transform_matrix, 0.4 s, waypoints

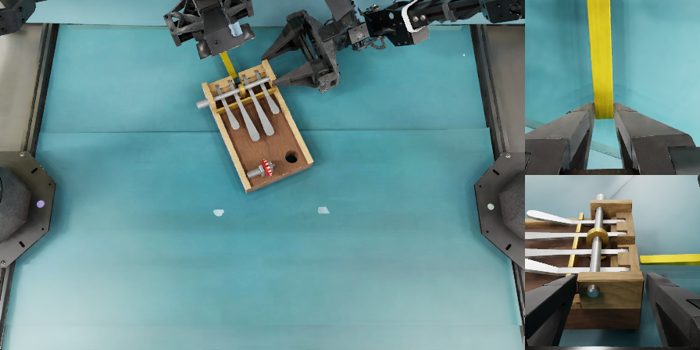R 257 -16 51, -39 91 -13, 92 39 -2, 45. L 331 92 30, 0 -6 -100, -40 91 -6, 12. Camera -134 -1 685, 28 1 -96, 1 -100 0
right matrix: -0.035 0.920 -0.390 0.257 0.122 0.391 0.912 -0.016 0.992 -0.016 -0.126 0.051; gripper: 0.045
left matrix: -0.916 -0.400 0.000 0.331 -0.399 0.915 -0.063 0.092 0.025 -0.058 -0.998 0.030; gripper: 0.012

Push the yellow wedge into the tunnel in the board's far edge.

right matrix: -0.035 0.923 -0.382 0.257 0.122 0.383 0.915 -0.016 0.992 -0.015 -0.126 0.051; gripper: 0.001
left matrix: -0.918 -0.397 -0.011 0.328 -0.396 0.916 -0.065 0.091 0.036 -0.055 -0.998 0.025; gripper: 0.000
